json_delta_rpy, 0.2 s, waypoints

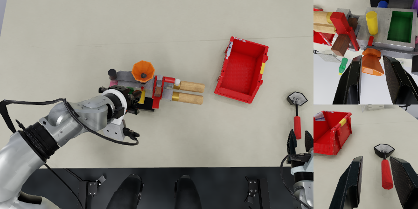R 279 -370 103, 98 -2 -19, -3 -100 -1, 33. L 332 66 187, 53 -33 -78, 24 94 -23, 26. Camera 137 -6 823, 26 2 -97, 8 -100 0

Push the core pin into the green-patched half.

{"right": {"position": {"x": -5.5, "y": -9.7, "z": -21.5}, "rotation": {"roll": 0.0, "pitch": 1.9, "yaw": -3.1}}, "left": {"position": {"x": 2.1, "y": 0.1, "z": 1.9}, "rotation": {"roll": -0.1, "pitch": -0.8, "yaw": 0.3}}}
